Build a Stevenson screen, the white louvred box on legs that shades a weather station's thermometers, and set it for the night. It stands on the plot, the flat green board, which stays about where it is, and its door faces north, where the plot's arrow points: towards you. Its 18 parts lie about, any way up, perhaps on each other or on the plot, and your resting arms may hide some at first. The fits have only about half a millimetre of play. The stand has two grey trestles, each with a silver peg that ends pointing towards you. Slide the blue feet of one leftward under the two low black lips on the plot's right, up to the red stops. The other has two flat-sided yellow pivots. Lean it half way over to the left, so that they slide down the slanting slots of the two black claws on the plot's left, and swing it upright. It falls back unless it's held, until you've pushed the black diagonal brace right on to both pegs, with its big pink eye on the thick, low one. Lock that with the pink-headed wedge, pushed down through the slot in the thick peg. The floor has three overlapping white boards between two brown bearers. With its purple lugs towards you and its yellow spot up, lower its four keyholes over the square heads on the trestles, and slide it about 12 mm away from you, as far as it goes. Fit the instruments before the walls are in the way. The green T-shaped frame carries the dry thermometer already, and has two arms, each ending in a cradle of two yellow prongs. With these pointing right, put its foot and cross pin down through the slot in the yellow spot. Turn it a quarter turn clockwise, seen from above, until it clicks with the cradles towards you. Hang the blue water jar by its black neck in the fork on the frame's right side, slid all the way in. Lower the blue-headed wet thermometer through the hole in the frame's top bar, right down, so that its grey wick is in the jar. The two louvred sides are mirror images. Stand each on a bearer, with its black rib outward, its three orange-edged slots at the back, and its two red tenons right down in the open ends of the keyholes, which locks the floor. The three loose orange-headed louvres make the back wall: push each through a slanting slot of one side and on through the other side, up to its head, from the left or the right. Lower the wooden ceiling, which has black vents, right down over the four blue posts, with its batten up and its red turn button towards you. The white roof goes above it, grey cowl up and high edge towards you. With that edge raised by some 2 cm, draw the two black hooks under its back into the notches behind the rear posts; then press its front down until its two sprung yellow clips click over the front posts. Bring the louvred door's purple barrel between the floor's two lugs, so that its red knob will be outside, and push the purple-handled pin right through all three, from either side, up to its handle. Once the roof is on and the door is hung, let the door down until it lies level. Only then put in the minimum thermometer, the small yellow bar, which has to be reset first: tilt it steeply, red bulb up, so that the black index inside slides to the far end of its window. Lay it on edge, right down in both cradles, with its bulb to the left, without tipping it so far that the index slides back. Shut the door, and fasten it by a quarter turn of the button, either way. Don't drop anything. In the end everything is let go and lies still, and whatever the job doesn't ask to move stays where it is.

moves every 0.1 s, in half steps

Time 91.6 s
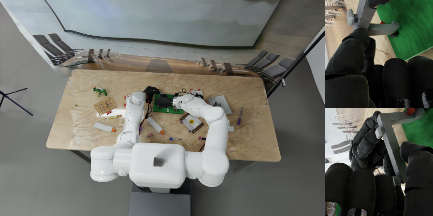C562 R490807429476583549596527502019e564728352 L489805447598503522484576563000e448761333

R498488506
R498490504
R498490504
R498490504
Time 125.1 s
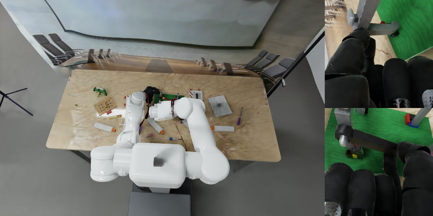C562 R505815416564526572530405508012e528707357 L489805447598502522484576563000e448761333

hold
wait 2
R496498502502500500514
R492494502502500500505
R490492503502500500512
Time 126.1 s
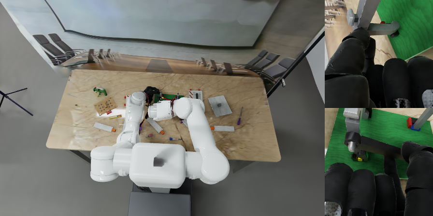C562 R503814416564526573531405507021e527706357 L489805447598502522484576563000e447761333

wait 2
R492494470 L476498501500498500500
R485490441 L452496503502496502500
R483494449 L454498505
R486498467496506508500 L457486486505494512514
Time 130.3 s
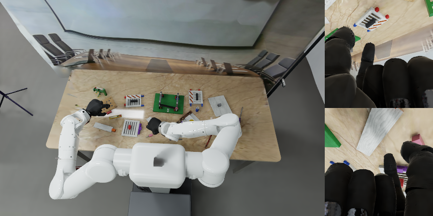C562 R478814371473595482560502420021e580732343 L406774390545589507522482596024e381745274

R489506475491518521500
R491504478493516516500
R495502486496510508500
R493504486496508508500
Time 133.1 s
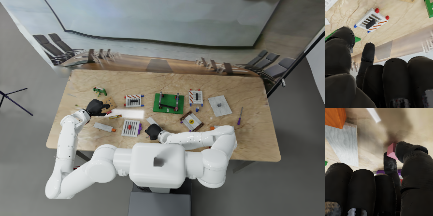C562 R472823366451586484544508410011e577746334 L406775389545589506522482596025e378741274

R500456500
R500454502
R500470504
R500488504
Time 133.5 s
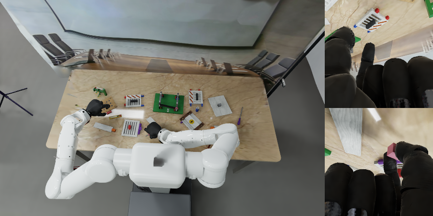C562 R472817366451586484544509411011e580743335 L406775389545589506522482596025e378741274

hold
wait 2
R511496509508494494494 L529508508496502498500
R521494519515490489494 L555514519494504496500
R523494521517490487494 L567514520494506496500
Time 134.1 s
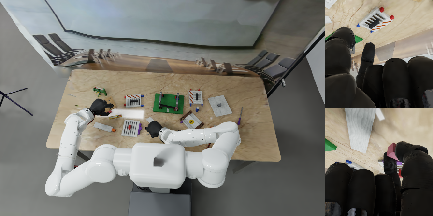C562 R474816369456589489548513413011e580740337 L412777392546589503522485596025e378741277

R523496517517490487494 L567510522494506498500
R521494517517488487494 L569512522492506498500
R523496517515490485494 L573510524492506496500
R515498511510494491494 L549504515496504498500
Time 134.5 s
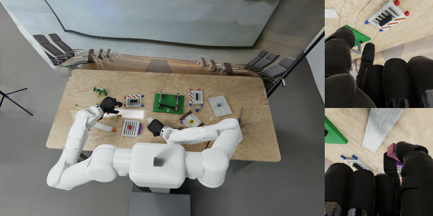C562 R479814372465594496555517418011e581736339 L425780396548588496525491596025e377743286

R515496513512492491494 L547502517498504498500
R523496519519488487494 L559508523494504496500
R523496519517490487494 L559508521494504496500
R523496517515490487494 L561506523496504496500
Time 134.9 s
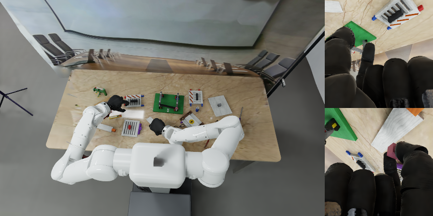C562 R482813376473596505562522425011e582732341 L435782399549586491527494596025e379746293

R523494519517488485494 L567506524494504496500
R523496519517490485494 L567506524494506494500
R523496517517490487494 L567504524494506494500
R523496519517488487494 L570506526494504496500
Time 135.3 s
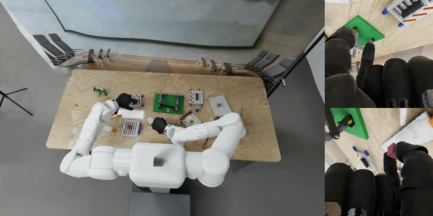C562 R487812380481597516570525433011e582728343 L448785404551585485530499596025e385752302

R523496519517490487494 L570504526494504496500
R525496521517490485494 L571506524494504494500
R525496521517490485494 L572506526494504494500
R523496521517490485494 L569506524494504494500
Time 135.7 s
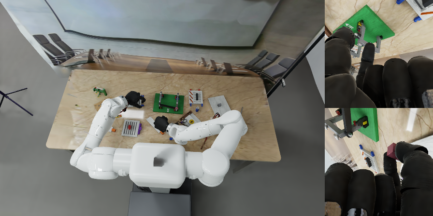C562 R491810384489596527577525442011e583723344 L461787408553582479532504595025e393757311

R525496519517490485494 L570506526494504496500
R525496521519488485494 L571508524492504496500
R523496521517488487494 L569504522494504494500
R525496521517490485494 L569508524494504494500
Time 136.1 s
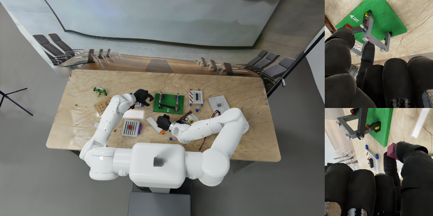C562 R496809389496592539584525452011e583720345 L474789413555579473534508594025e402760319

R525496521519488485494 L569514524492504496500
R521498519515490487494 L565512520494504496500
R521498519515490487494 L563512523494504496500
R521494519517490485494 L565518522494506496500
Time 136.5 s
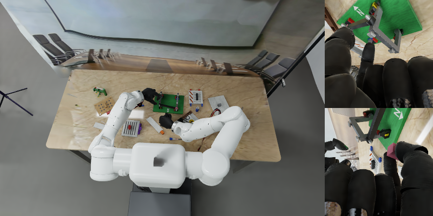C562 R500808393501586551589522461011e583717346 L486793417556577468537512592025e412761327

R525496521517490485494 L571522522494506496500
R523496521517488485494 L571524522494504494500
R525496521519488485494 L571524522492504494500
R523496519517490485494 L565524520492504496500
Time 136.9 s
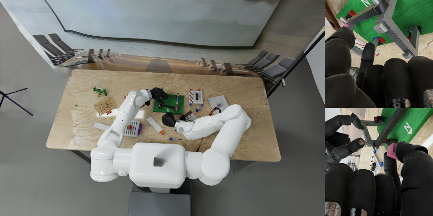C562 R505806397505578562594517471011e583714347 L499800421557573462539516591025e422760334

R529496524519488483494 L541510512
R532494530525484481494 L516500505
R538494532527486478494 L504496502
R536494530527486478494 L504496502
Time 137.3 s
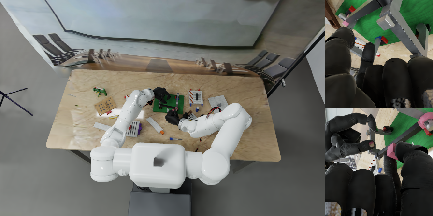C562 R511805403508565576598508483011e582711348 L502801422557572461540517590025e426759336

R521498519515490487494 L504494500
R519498517511492489494 L504494500
R517496517515490487494 L504494500
R521498519515492487494 L504496500
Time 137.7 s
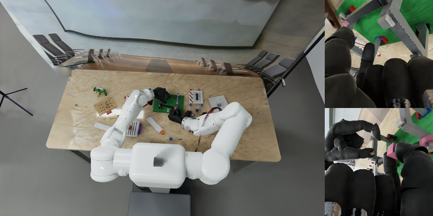C562 R515804406508556583600501490010e582710348 L502801422557572461540517590025e426759336

R515504515510494491494 L504496500
R511508513506496496494 L504496500
R505512510 L504496500
R504516506502496496494 L504496500
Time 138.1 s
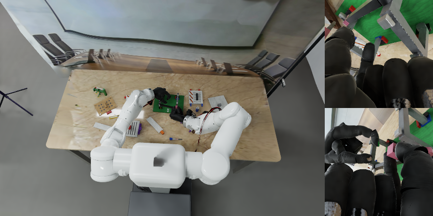C562 R518804410507551585600498492010e581711348 L502801422557572461540517590025e426759336

R504514506504496496494 L504496500
R504512508 L502496500
R504512504502498498494
R500508500
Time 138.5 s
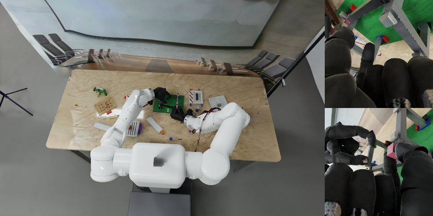C562 R518806411507549587600497494010e580712349 L503800422557572461540517590025e426759336

R498506496
R500504496
R500504496
R500504496
R500504496
R500504496
R500504498
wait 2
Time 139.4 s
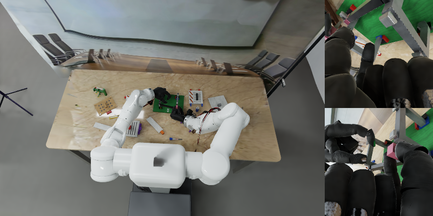C562 R518806411507549587600497494010e580712349 L503800422557572461540517590025e426759336

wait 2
R500504500496500500494
R502506500494502502495
R502504502
R500506502
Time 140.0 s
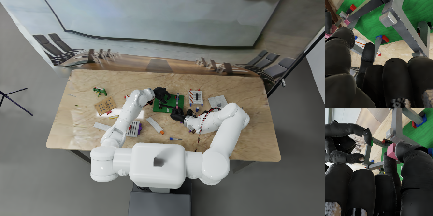C562 R519808411507552585600497494010e580713349 L503800422557572461540517590025e426759336

R498508502
R498506502
R498504502
R498506502
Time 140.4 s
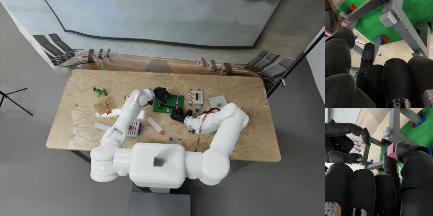C562 R519809411507551586600497494010e580714349 L503800422557572461540517590025e426759336

R498510500
R500512500
R500512502
R500514502
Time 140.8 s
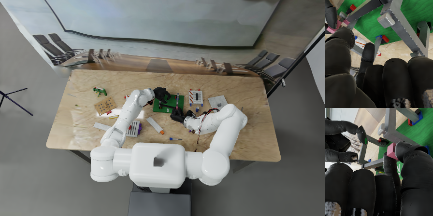C562 R519811411507551585600497493010e579716349 L503800422557572461540517590025e426759336

R498510500
R498508500
R498508500e506514494
R498510500e508516492
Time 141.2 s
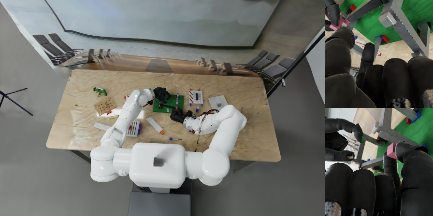C562 R518813412507551586600497493010e579718348 L503800422557572461540517590025e426759336

R500508500
R500506500
R502504498
R500500500
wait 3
R502496500500500500514
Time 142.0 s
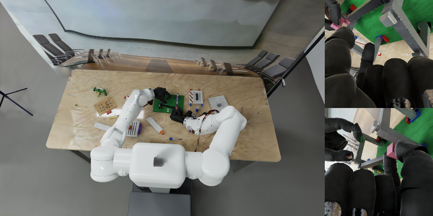C562 R518813412507551586600498493010e579719348 L503800422557572461540517590025e426759336

R502492500500500500506
R502490500500500500512
R502488502500500500510
R502492502500500500505
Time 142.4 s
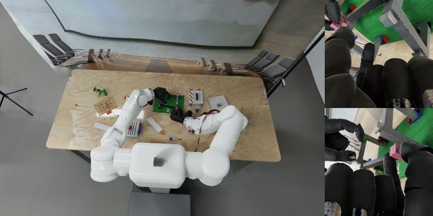C562 R518812411506552585600498494019e580718348 L503800422557572461540517590025e426759336

R502494502
hold
hold
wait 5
R498498470
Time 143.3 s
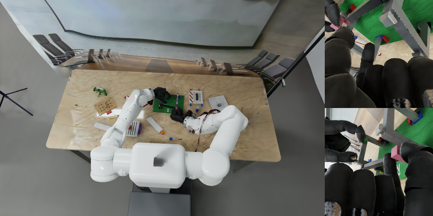C562 R518811411507551586600498493019e580717348 L503800422557572461540517590025e426759336

R497494440
R497498450
R504500464490508505500
R510498465484514509500
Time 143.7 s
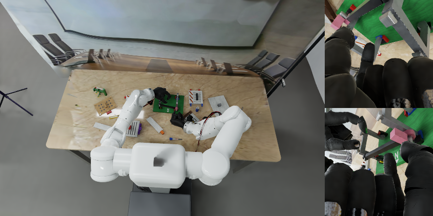C562 R519811401509555583599499490019e584716346 L503800422557572461540517590025e426759336

R514500463479518513500
R518502467475520513500
R516502469475520513500
R514500471477520515500
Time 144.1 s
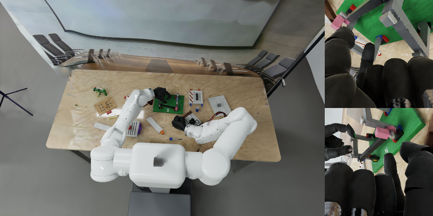C562 R523812394514571569597505475019e589714342 L503800422557572461540517590025e426759336

R514500471477520515500
R516500471475520515500
R514500471475520515500
R516500471477520513500
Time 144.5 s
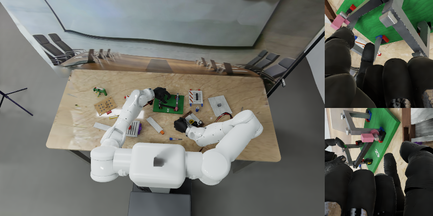C562 R527813387516584552591509459019e594712338 L503800422557572461540517590025e426759336

R516500471477520513500
R517500473475522515500
R515500473475522515500
R515500473477520513500
